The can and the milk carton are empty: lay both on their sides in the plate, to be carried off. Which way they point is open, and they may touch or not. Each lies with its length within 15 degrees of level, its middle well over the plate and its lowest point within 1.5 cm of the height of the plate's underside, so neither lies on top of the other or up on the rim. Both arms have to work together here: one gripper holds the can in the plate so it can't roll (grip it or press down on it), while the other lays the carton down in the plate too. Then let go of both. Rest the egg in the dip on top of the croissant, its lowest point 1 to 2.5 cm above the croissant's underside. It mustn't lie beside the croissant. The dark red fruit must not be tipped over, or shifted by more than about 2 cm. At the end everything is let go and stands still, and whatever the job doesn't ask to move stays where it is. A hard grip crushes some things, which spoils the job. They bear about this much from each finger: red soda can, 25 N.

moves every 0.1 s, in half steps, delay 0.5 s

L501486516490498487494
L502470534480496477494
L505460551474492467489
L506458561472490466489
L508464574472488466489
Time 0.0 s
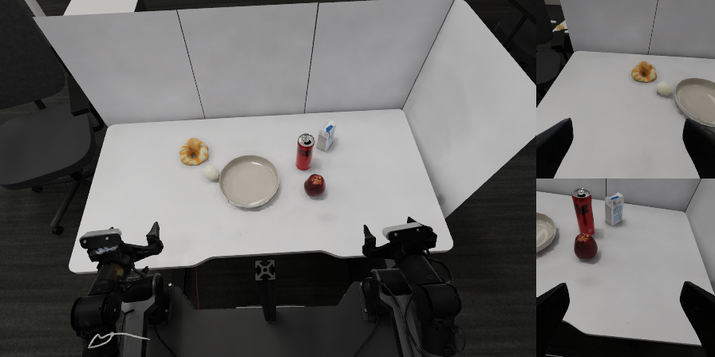C558 R564682323492550587599492514100 L412679323494543590599495509100

L509470581471488467492
L506482558479490479500
L511488560480492480500
L516494568478492477500
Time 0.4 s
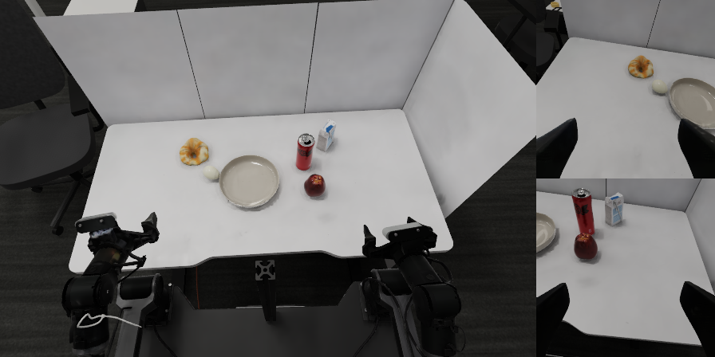C558 R564682323492550587599492514100 L412674330498555583597482514086

L515494564480492480500
L518502567480490480500
L523508572479488481500
L523510572478488483500
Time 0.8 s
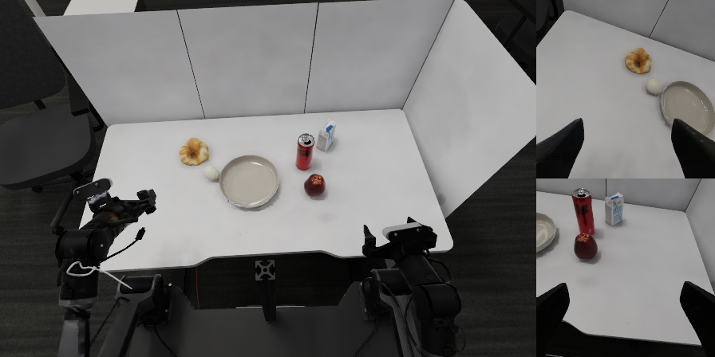C558 R564682323492550587599492514100 L413671341501567574593472524079

L522516574479486484500
L522522577479486487500
L525528577476486487500
L527534577478486488500
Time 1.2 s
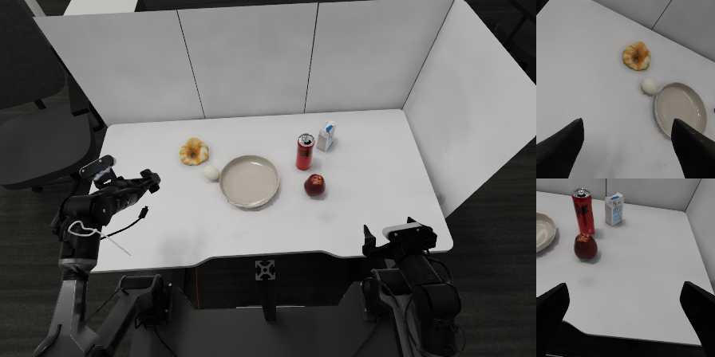C558 R564682323492550587599492514100 L416672352505576565588465533079

L529542572479486490500
L529542570479486490500
L530546568480486491500
L533550565480486494500
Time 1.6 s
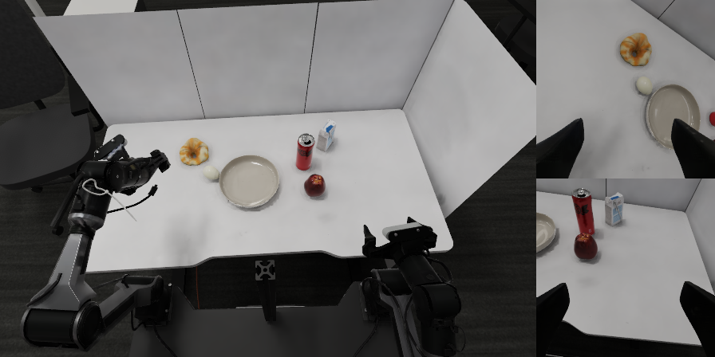C558 R564682323492550587599492514100 L419676364507584555582464545079

L535554561480486494500
L533558557482486496500
L533562554482486496500
L533564551482486496500
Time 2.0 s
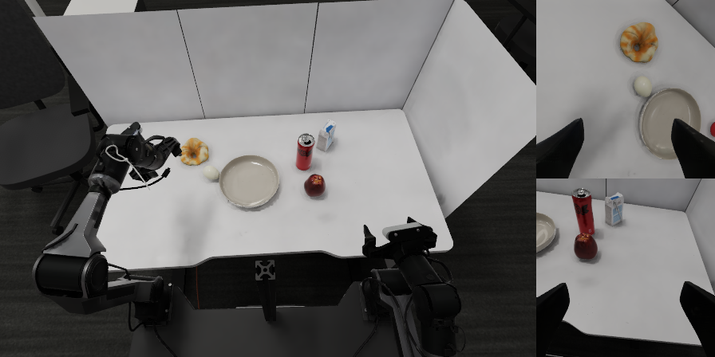C558 R564682323492550587599492514100 L423684376508590543576467556079

L533566549482486498500
L533568543483486500500
L532566536484486498500
L524548524489490500500
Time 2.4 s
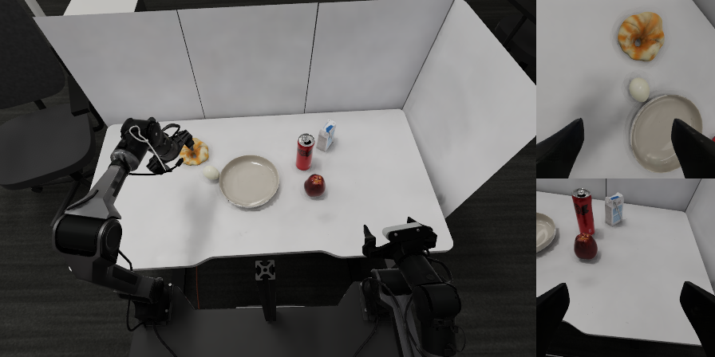C558 R564682323492550587599492514100 L428695385507594533570472565079

L520540520492492500500
L518534519493494501500
L518532516493494501500
L515528513494496500500
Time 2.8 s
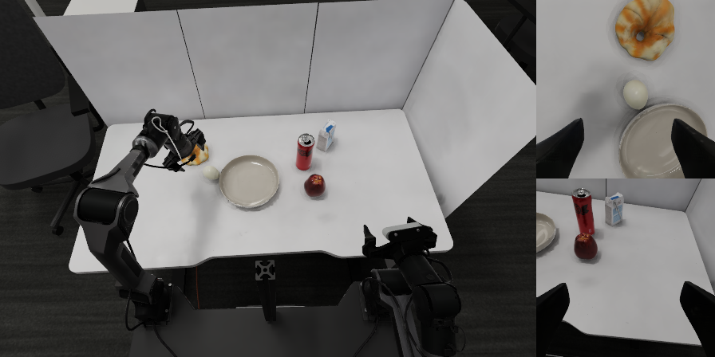C558 R564682323492550587599492514100 L433707392506597523564479573079

L514524511496496501500
L511520509
L511516509497496500500
L511514509
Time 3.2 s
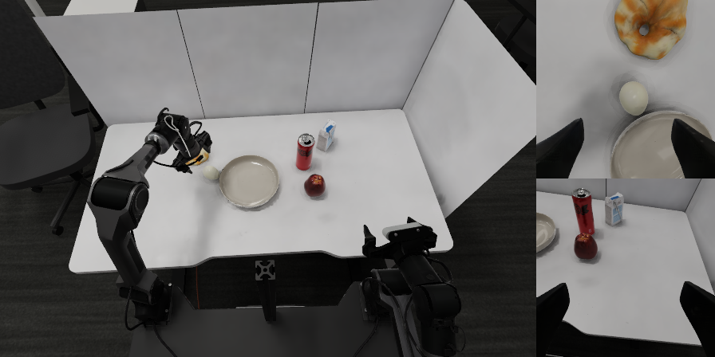C558 R564682323492550587599492514100 L436713395505598518561483577079

L511514511497498500500
L513514510
L510510507
L508504503
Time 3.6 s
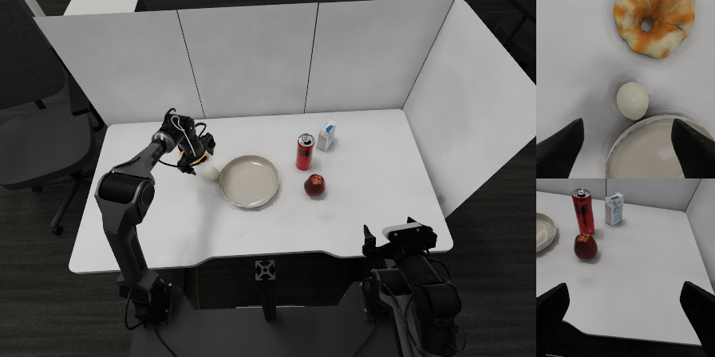C558 R564682323492550587599492514100 L437717395504599516560485579079

L506500503
L506500503
L506500503
L506500503
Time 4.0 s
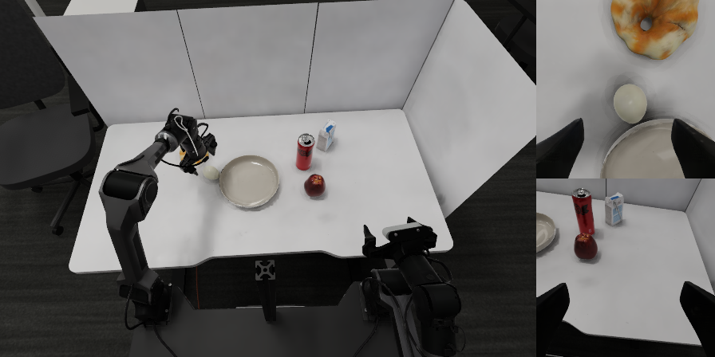C558 R564682323492550587599492514100 L438720397503599514559486580079

L506500503
L506500503
L506500500
hold
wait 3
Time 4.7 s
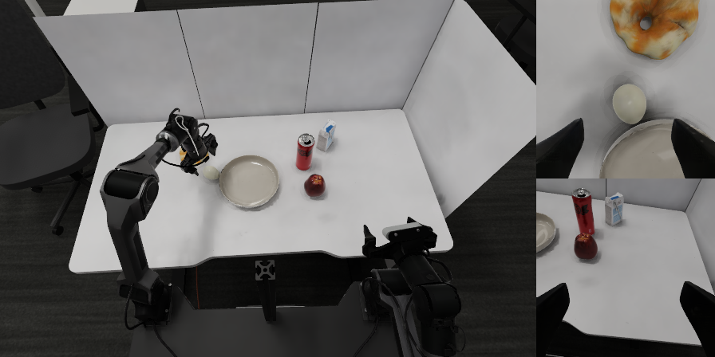C558 R564682323492550587599492514100 L438720397504599514559486580079

L506520500499484499500
L510540502497468494500
L511564506497466494500
L510582507499472496500
L507580507500484497500
L504570507501492499500
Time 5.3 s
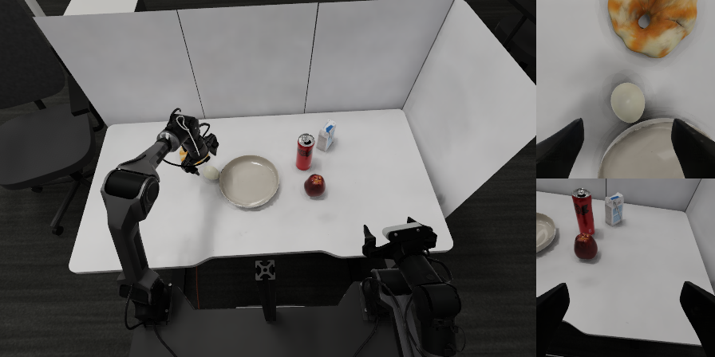C558 R564682323492550587599492514100 L439720397504599514558486581079

L501550507
L500538506
L500522503
L500514500
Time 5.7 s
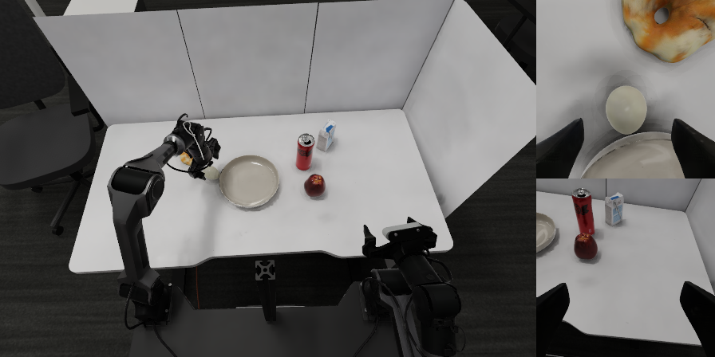C558 R564682323492550587599492514100 L441731398503599514543486589079

L499508499499500501495
L497506497499500501495
L497504497500500500492
L499502499500500500492
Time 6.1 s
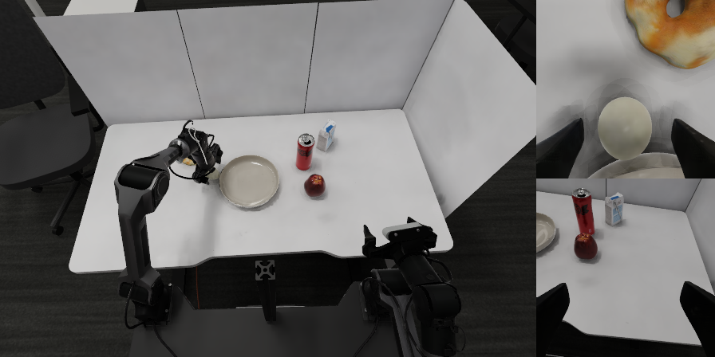C558 R564682323492550587599492514100 L441738399504599514542485590079

L499502499500500500492
L499502499500500500492
L499502499500500500492
L499502499500500500492
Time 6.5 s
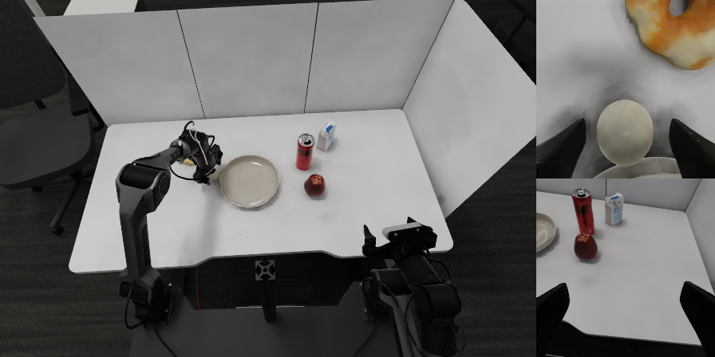C558 R564682323492550587599492514100 L441738399503599514542486590072

L499502499500500500492
L499502499500500500492
L499502499500500500492
L499502499500500500492
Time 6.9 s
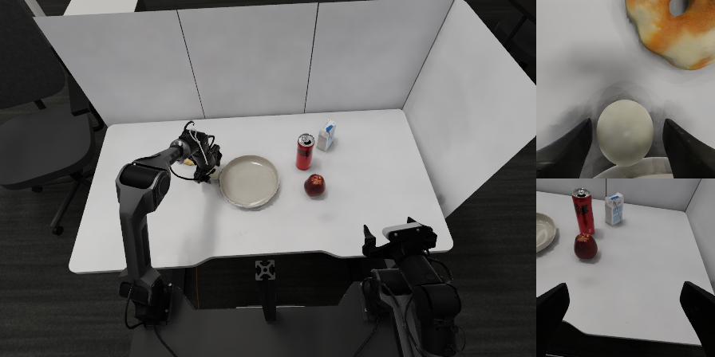C558 R564682323492550587599492514100 L441738399503599514542486590060

L499500499500500500492
L499500499500500500492
L500500500500500500495
L500500500500500500495
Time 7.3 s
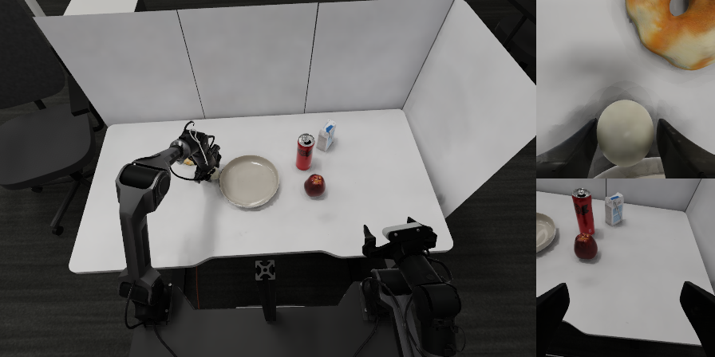C558 R564682323492550587599492514100 L441739399503599514542486590049

L500468500500500500506
L500438500
L493416510501512501500
L487406518504524504500
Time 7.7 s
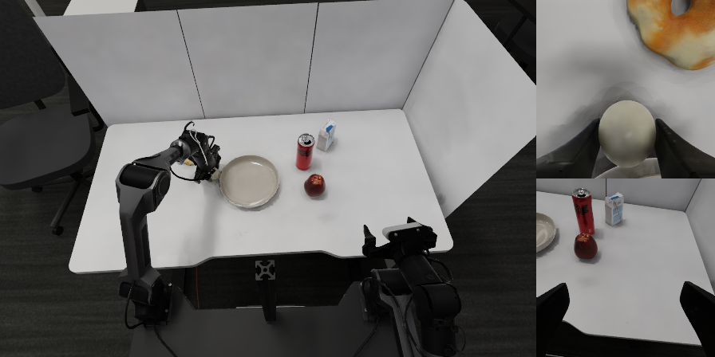C558 R564682323492550587599492514100 L441739399503599514542486590046

L480424525506538506500
L474446528506544509500
L470464529504548510500
L470476529504548510500
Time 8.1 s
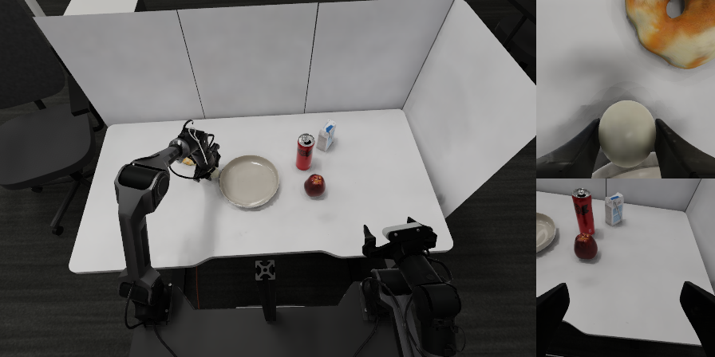C558 R564682323492550587599492514100 L441733399503599514542486590046

L470486529504548510500
L469492528504550510500
L470494526504546510500
L473494524504540510500
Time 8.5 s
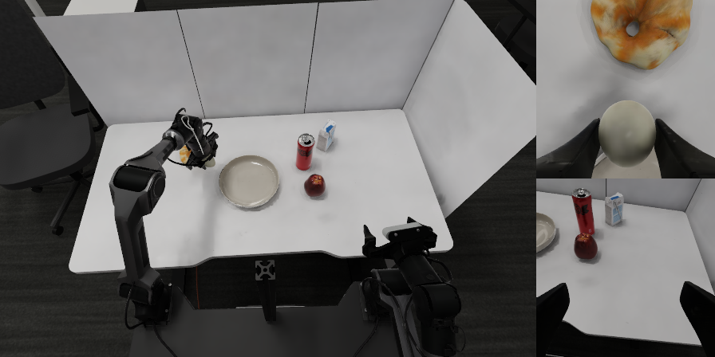C558 R564682323492550587599492514100 L439723404503598517562484577046

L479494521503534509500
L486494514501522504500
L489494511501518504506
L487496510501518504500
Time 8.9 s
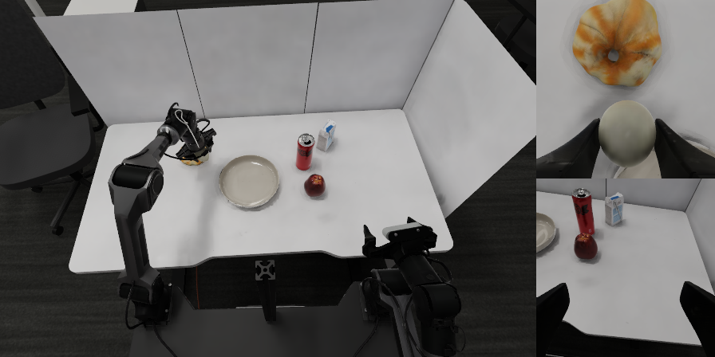C558 R564682323492550587599492514100 L434722409503598519581487557046

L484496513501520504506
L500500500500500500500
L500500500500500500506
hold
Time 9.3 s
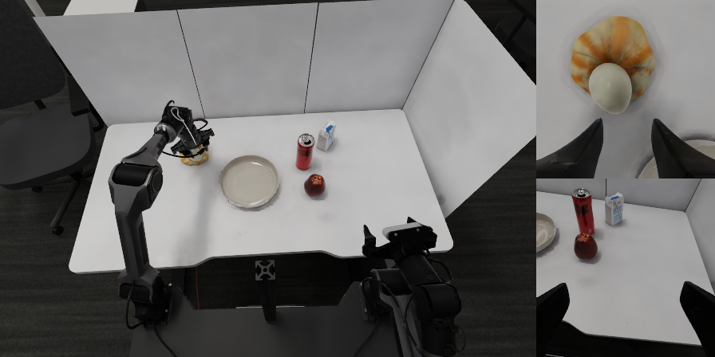C558 R564682323492550587599492514100 L431722412502598519589489545041

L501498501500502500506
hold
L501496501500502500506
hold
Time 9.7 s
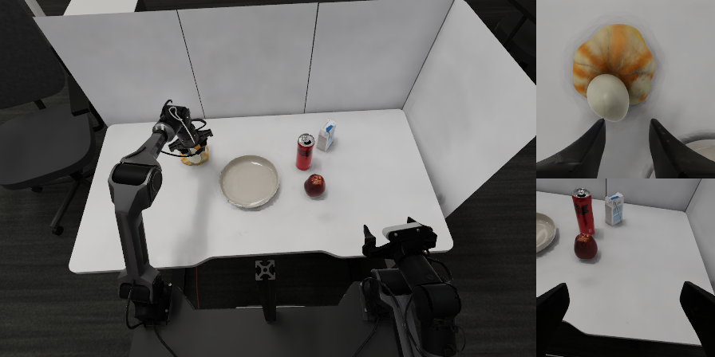C558 R564682323492550586599492514100 L430723412502598519591490541037

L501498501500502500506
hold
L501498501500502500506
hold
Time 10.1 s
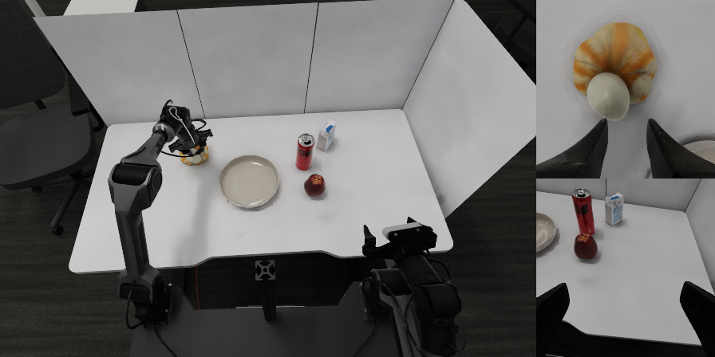C558 R564682323492550586599492514100 L430723412502598519591490541032

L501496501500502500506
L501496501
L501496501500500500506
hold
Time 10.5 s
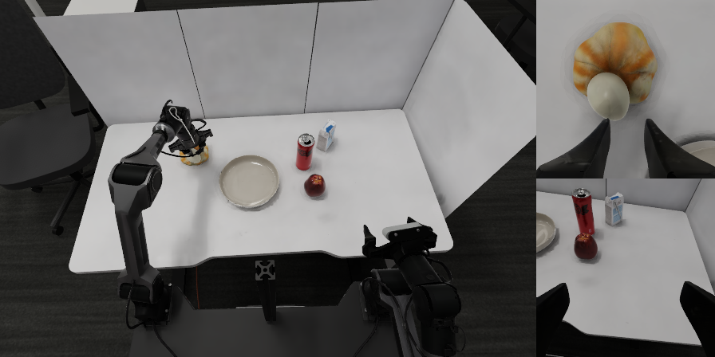C558 R564682323492550586599492514100 L430723412502598519591490541028

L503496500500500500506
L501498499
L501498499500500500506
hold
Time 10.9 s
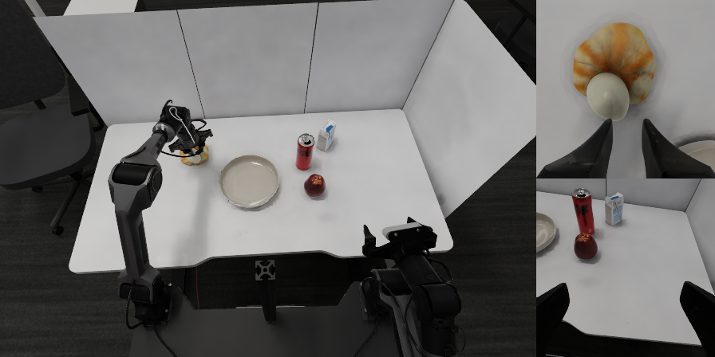C558 R564682323492550586599492514100 L430723413502598520591490540023

L501498499500500500506
hold
L501498499500500500506
hold
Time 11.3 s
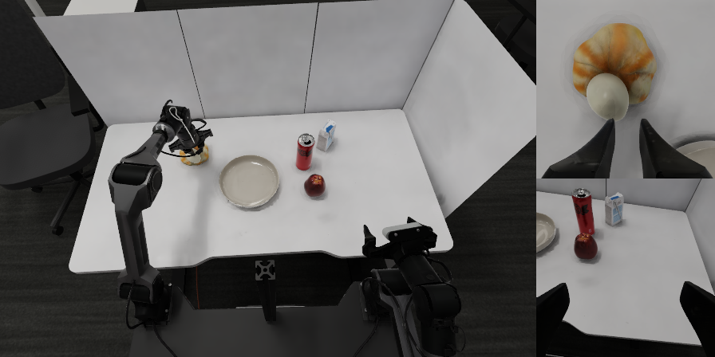C558 R564682323492550586599492514100 L430722413502598520591490540019

L501498499500500500506
hold
L500498500500500500506
hold
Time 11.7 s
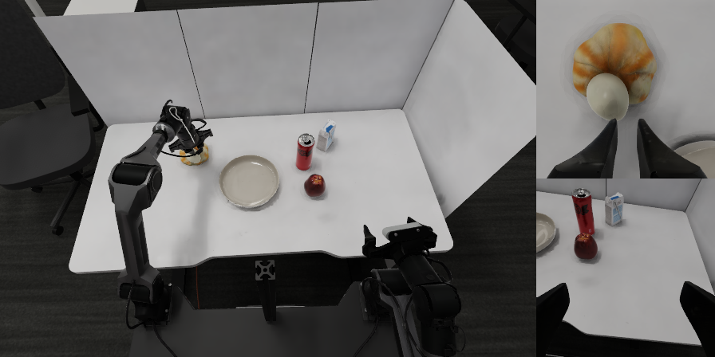C558 R564682323492550586599492514100 L430722413502598520591490540015

L500498500500500500506
hold
L500498500500500500506
hold
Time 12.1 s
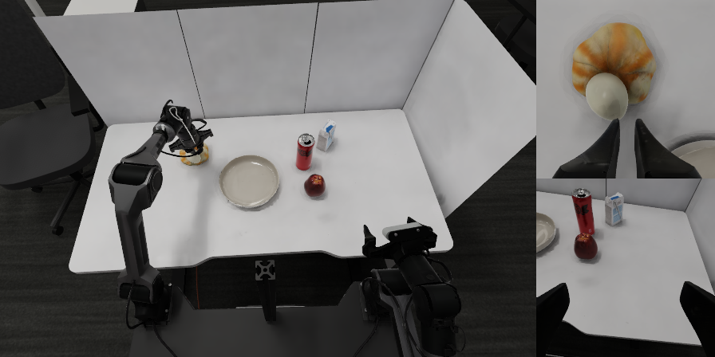C558 R564682323492550586599492514100 L430722413502598520591490540010

L500498500500500500506
hold
L500498500500500500506
hold
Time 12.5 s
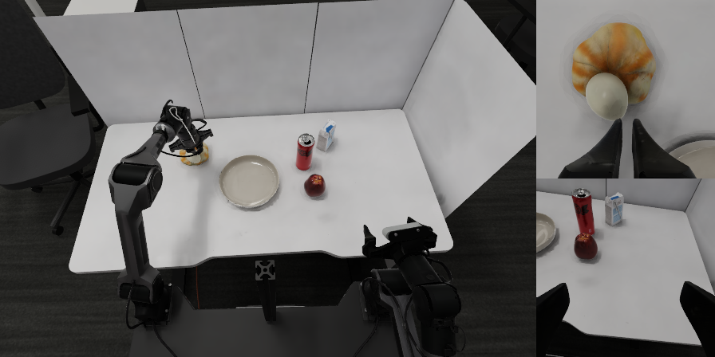C558 R564682323492550586599492514100 L430722413502598520591490540006

L500498500501500499506
hold
hold
hold
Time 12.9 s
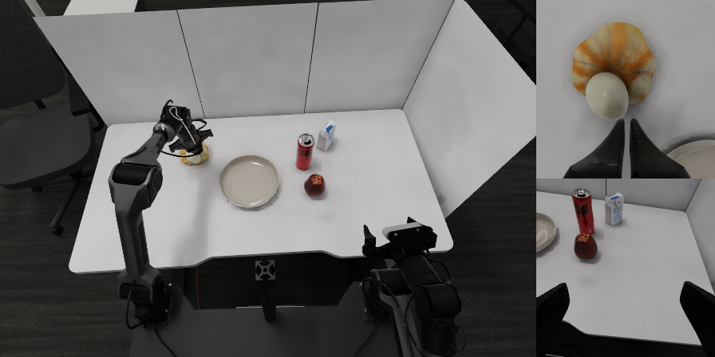C558 R564682323492550586599492514100 L430723412502598519591490540001

hold
hold
hold
hold
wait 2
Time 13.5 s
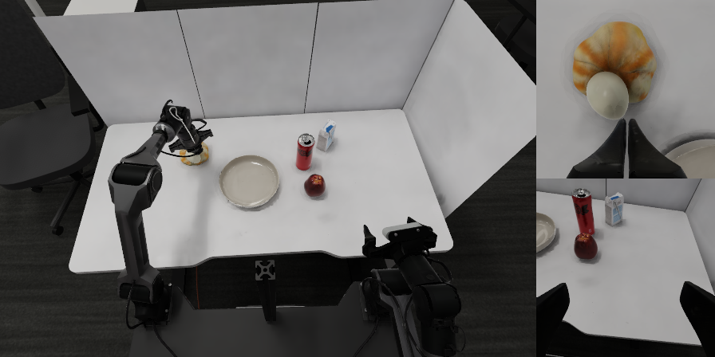C558 R564682323492550586599492514100 L430722412502598519591490540000

hold
L493502501499494499540
L487502501500488497540
L487502501500486497540
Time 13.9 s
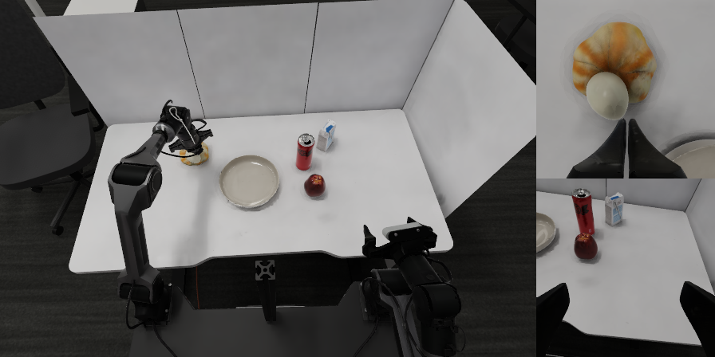C558 R564682323492550586599492514100 L430722412502598520591490540000

L484504501500480494535
L484504501500476494521
L487504501500478494508
L487506501500474494500
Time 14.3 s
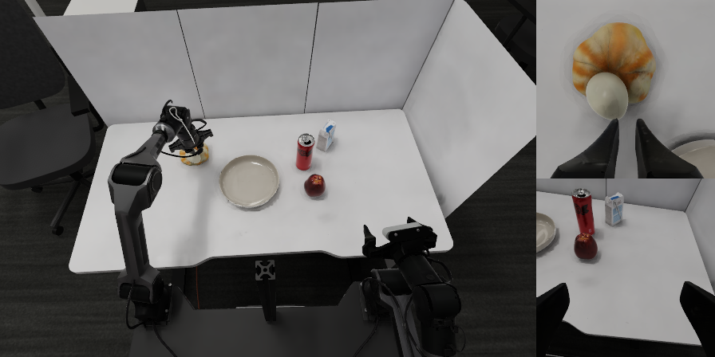C558 R564682323492550586599492514100 L430722412502598520591490541032

L487506504502472493500
L489506503500474494500
L489510503500474494500
L490512504500474494500
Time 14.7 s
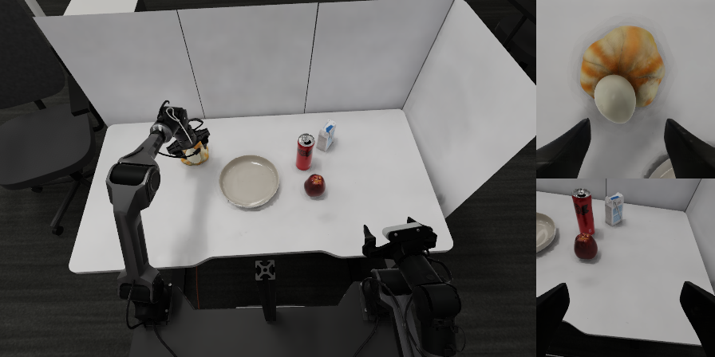C558 R564682323492550586599492514100 L427723412502598520586488550066

L491514503500478494500
L491516503500486497500
L494520503499492499500
L496520501
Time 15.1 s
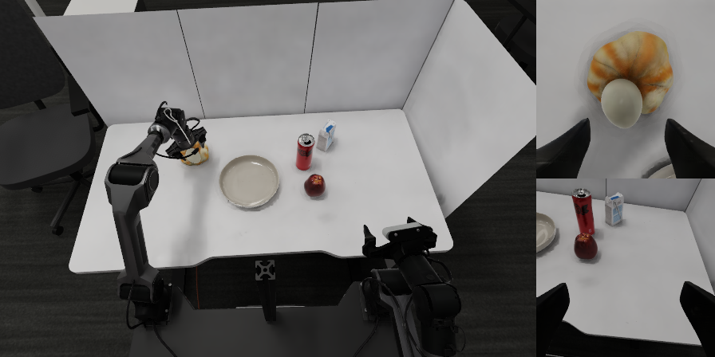C558 R564682323492550586599492514100 L425724413502598521578485560067

L497524503
L497528503
L497526503
L497528503
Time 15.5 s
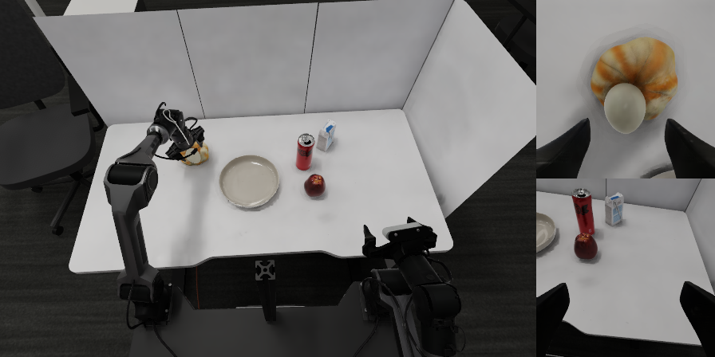C558 R564682323492550586599492514100 L424725413502597523573483566067

L499528501
L499526501
L499526501
L499524501
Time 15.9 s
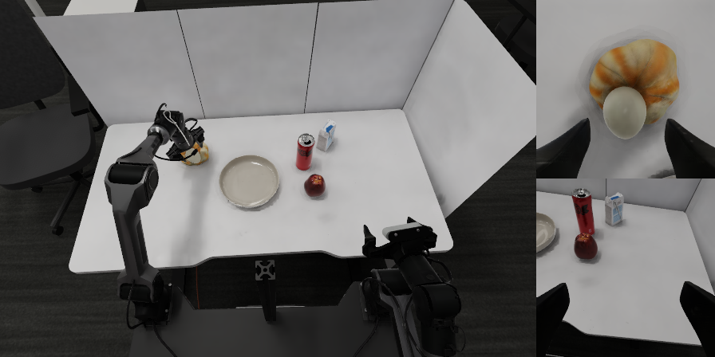C558 R564682323492550586599492514100 L424727414502597523573483567067

L499524501
L497524500
L499524501
L499526501
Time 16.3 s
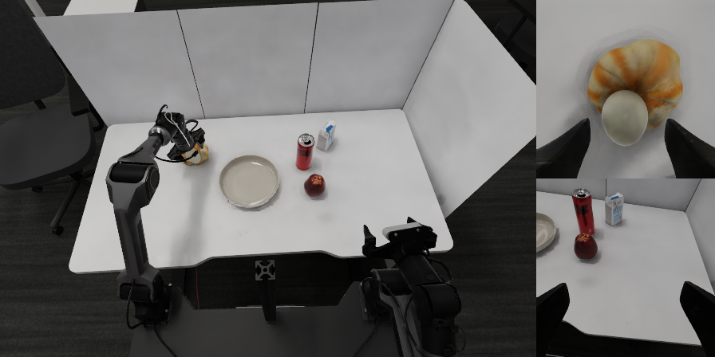C558 R564682323492550586599492514100 L424729415502597523573483567067

L500526500
L500524500
L499524501
L499524501
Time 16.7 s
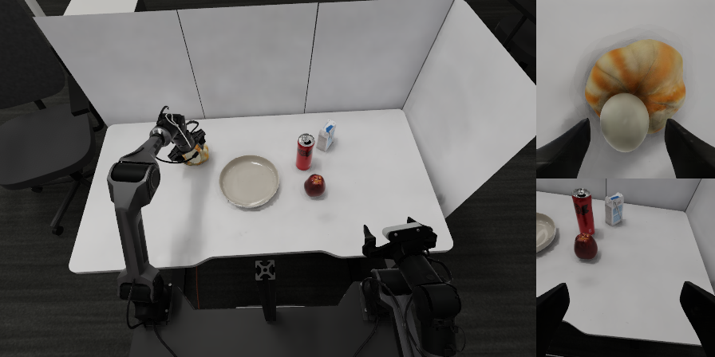C558 R564682323492550586599492514100 L424731415502597523573483567067

L499526501
L499524501
L499524501
L499524501
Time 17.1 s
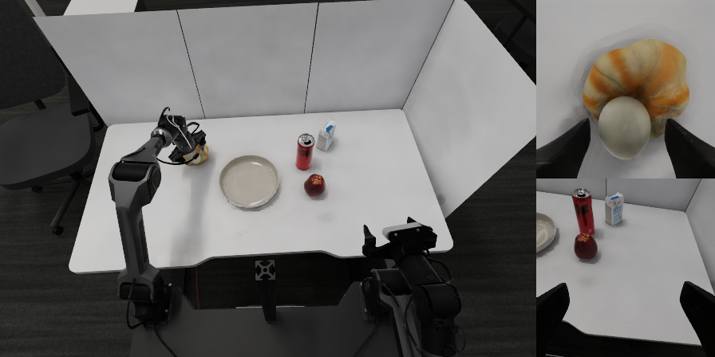C558 R564682323492550586599492514100 L424733415502597523573483567067

L500520500
L499518499
L499516499
L499514499
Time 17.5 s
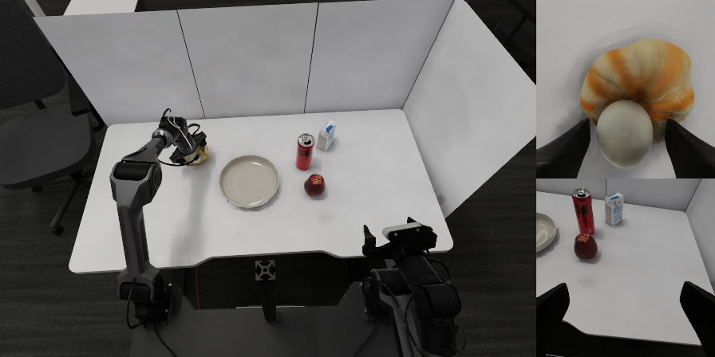C558 R564682323492550586599492514100 L424735416502597523573483567067

L500514497
L500514497
L497514497
L497514497
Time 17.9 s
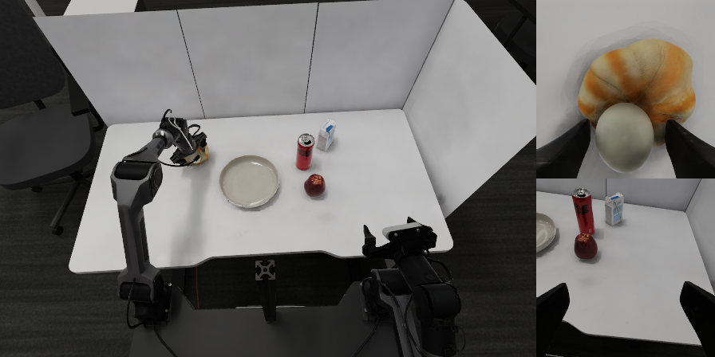C558 R564682323492550586599492514100 L424736416502597523572483567067

L499514499
L500514497
L500514497
L497514497
L497514497
L500514497
L500514497
L500514497
L500514497
L499514496
L497512497
L499510496
L499510496
L497510497
L497510497
L499510496
L499510496
L496506496
L494504494
L494504494497498500495
L494504494497500500495
L494504494497500500492
L496506493497500500492
L496504493497500500492
L494504494497500500492
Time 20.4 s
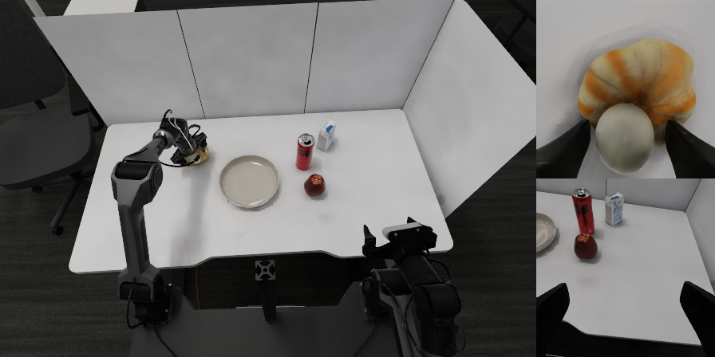C558 R564682323492550586599492514100 L424736416502597523572483567065

L494504494499500501492
L494504494499500501492
L497504494499500501492
L499502496499500501492
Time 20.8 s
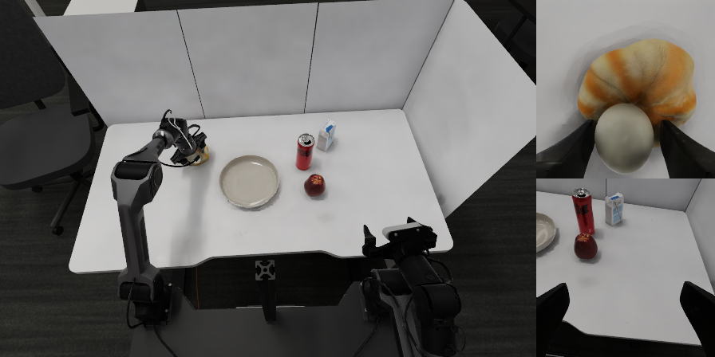C558 R564682323492550586599492514100 L424737416502597523572483568055

L499500496499500501495
L497500497499500501495
L497492497499500501506
L497482497
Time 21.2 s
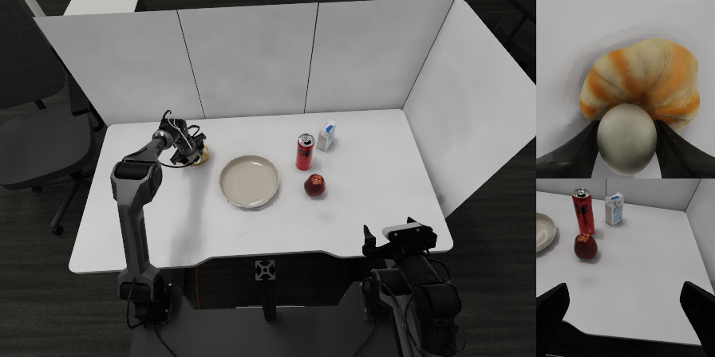C558 R564682323492550586599492514100 L424737416502597522571483568046

L499468496
L497456497
L497448500
L497446503
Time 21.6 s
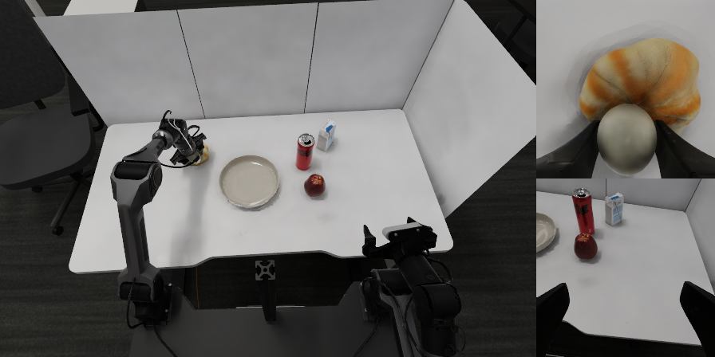C558 R564682323492550586599492514100 L424737416502597522571483568046

L497460503
L499474501
L497482500
L497484500
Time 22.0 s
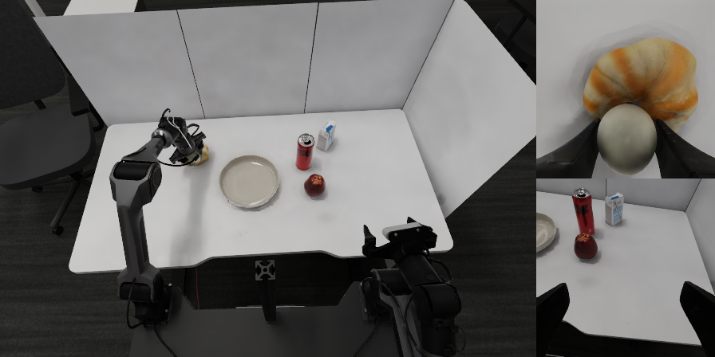C558 R564682323492550586599492514100 L424734415502598521571484568046

L499484501
L499486501
L499484501
L497484503
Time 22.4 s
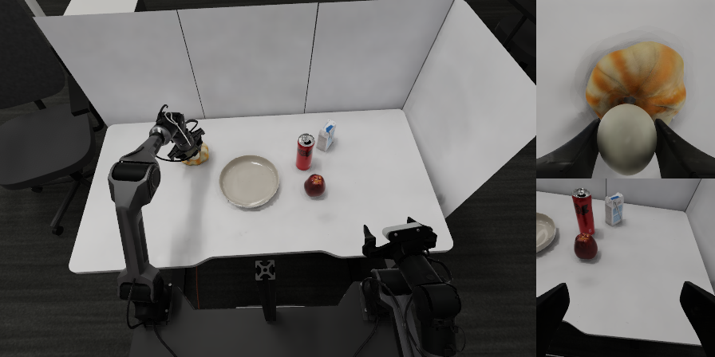C558 R564682323492550586599492514100 L424731415502598521571484568046

L496484501
L496484501
L499486501
L499486501
L499486501
L499486501
L499486501
L496486501
L496490501
L497494500
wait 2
L499512501
L499522504
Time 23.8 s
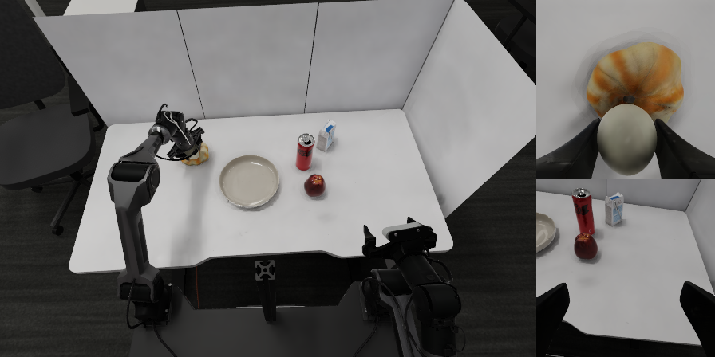C558 R564682323492550586599492514100 L424729415502598522571483568046

L499524504
L499530504
L499532501
L500534500
L499530499
L499530499
L499532499
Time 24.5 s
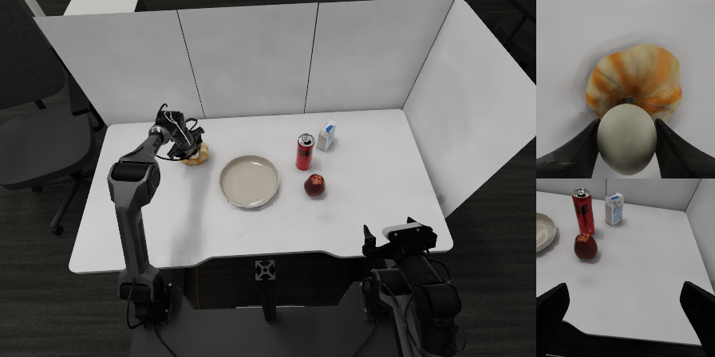C558 R564682323492550586599492514100 L424730416502597522571483568046

L499530499
L499528499
L500522497
L499518496
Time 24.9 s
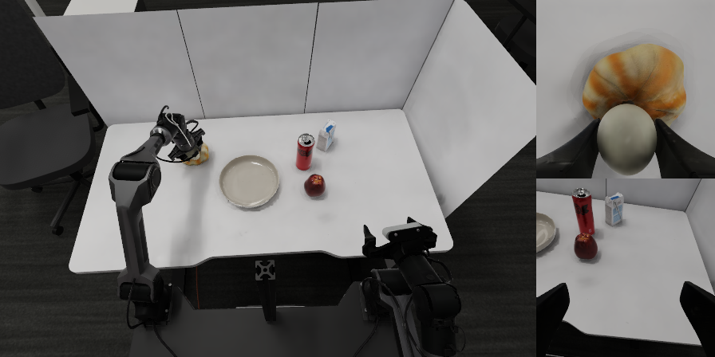C558 R564682323492550586599492514100 L424732416502597522571483568046

L499518496497500500514
L499516499497500500514
L499516499497500500509
L500514497
